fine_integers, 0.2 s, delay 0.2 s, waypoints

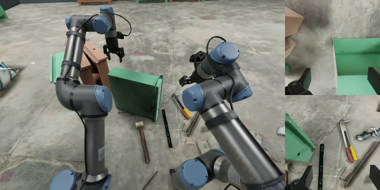R 384 -356 425, 47 0 -88, 1 -100 1, 88. L 686 82 409, -6 1 -100, -43 -90 2, 88. Camera -121 -63 912, 68 -4 -74, -7 -100 -1
38356,-35559,42483,30464,215,7587,8760,68608,8236,40886,30573,-6950,-1022,8760

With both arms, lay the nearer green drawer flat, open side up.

43219,-31662,44041,31715,-1529,3434,8760,68576,8235,40859,30585,-6957,-994,8760
